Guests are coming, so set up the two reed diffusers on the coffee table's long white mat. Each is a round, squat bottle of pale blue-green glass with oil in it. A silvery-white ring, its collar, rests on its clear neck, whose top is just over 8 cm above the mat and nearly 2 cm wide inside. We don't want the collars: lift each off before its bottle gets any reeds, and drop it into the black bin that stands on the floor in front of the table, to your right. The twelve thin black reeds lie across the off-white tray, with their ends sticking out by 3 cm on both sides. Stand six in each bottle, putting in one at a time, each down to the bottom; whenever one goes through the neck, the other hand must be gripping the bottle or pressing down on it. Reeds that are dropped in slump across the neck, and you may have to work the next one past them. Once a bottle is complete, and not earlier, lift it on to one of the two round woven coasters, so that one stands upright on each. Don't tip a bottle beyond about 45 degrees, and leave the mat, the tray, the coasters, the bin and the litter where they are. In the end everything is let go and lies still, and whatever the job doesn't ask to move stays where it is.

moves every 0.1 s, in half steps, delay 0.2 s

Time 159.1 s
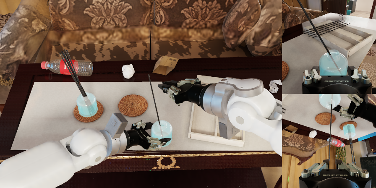C547 R515663412442543569422494438016e624627297 L520717410571549550558500418068e397662316

R553514498486522523500 L499506498
R550526505485522525500 L499506498
R551536507484524524500 L499506498
R553536505484524524500 L499506498
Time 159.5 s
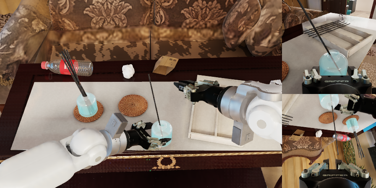C547 R526660411446540574416478451016e630630290 L520717410571549550558500418068e397662316

R550532505484524524500e516534481 L499506498
R554536507482524525500e515534482 L499506498
R551534507483524527500 L499506498
R555536509484526524500 L499506498
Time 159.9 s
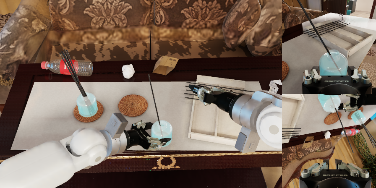C547 R537666413452539579415457470016e633636285 L520717410571549550558500418068e397662316

R551538507484524524500 L499506498
R551538507484524524500 L499506498
R556540508484524524500 L499506498
R556540511484524524500 L499506498
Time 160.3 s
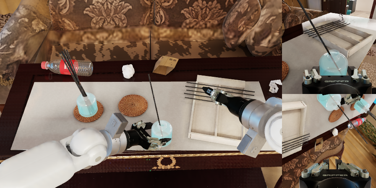C547 R548671415460539583421439491016e635639282 L520717410571549550558500418068e397662316

R559544513482526525500 L499506498
R558544511482524525500 L499506498
R561546512484524524500 L499506498
R562548514484526524500e503524493 L499506498
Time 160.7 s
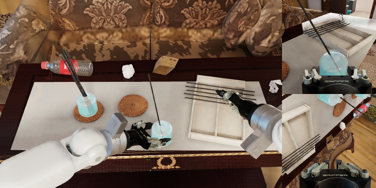C547 R559678417466542584435425511016e636642279 L520717410571549550558500418068e397662316

R557550512484526524500e502526496 L499506498
R557550512484526524500 L499506498
R558552511484524524500 L499506498
R559552513484524524500 L499506498
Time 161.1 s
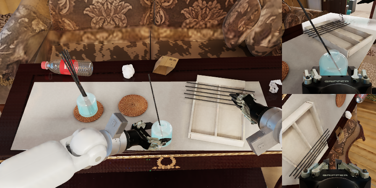C547 R571686420474546585453417530016e637645278 L520717410571549550558500418068e397662316

R560552515484524524500 L499506498
R556550515485522521500 L499506498
R556552515485522521500 L499506498
R556552515486524523500 L499506498
